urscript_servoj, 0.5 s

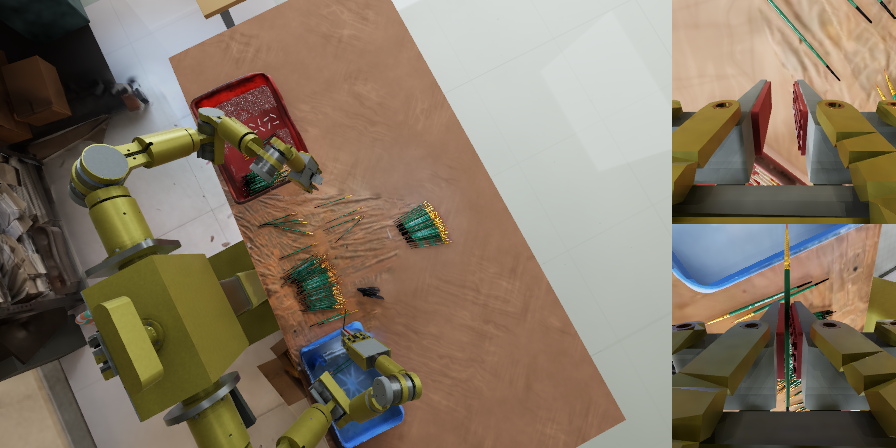R joints -62 86 -108 112 59 -137 -11, 326 -285 118, -32 35 -88, -86 29 42, 4. L joints -130 -78 146 -107 -40 103 -13, 473 214 99, 14 -17 -98, -80 -60 -1, 16. Camera 426 -26 1287, 4 7 -100, 89 -46 0
servoj([-1.0832, 1.4962, -1.8875, 1.9607, 1.0323, -2.3851, -0.1838]) # right
rq_move(244) # right
servoj([-2.2664, -1.3546, 2.5403, -1.8653, -0.7018, 1.8042, -0.2331]) # left
rq_move(206) # left

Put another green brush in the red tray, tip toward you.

servoj([-1.0939, 1.3929, -1.9044, 1.9591, 1.1310, -2.3653, 0.0553]) # right
rq_move(255) # right
servoj([-2.2204, -1.4622, 2.5458, -1.8099, -0.5621, 1.8374, -0.4206]) # left
rq_move(199) # left
